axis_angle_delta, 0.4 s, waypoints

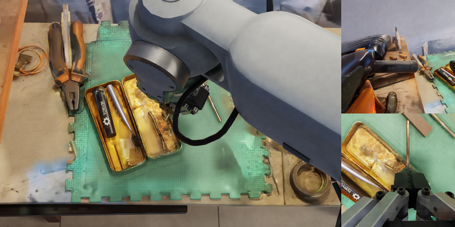R 557 -43 46, 7 -3 -100, -47 -88 -1, 3. L 419 224 221, 96 -11 -27, -12 -99 -2, 100. Camera 297 1 705, 36 -6 -93, -2 -100 6

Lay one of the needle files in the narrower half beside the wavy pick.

right position: -3.2 2.2 -0.5; rotation: -0.01 -0.03 1.00 37.5; gripper: 0.0
